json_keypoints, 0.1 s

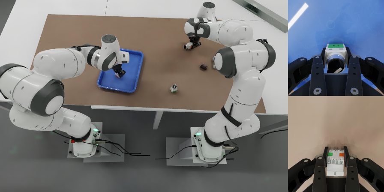R 644 -313 18, 1 0 -100, -93 -37 -1, 33. L 374 205 28, 0 0 -100, -64 -76 0, 38. Camera -202 12 1022, 39 1 -92, 4 -100 0
{"right": {"points": [643.3, -313.8, 137.6, 668.8, -303.5, 17.8, 619.2, -323.2, 17.4]}, "left": {"points": [374.4, 205.2, 148.4, 355.5, 182.5, 28.6, 392.8, 226.8, 28.3]}}

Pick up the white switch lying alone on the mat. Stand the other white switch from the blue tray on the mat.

{"right": {"points": [641.7, -313.6, 182.1, 650.8, -309.7, 62.1, 632.2, -317.2, 62.1]}, "left": {"points": [374.3, 207.0, 153.2, 367.7, 199.0, 33.3, 380.6, 214.3, 33.2]}}
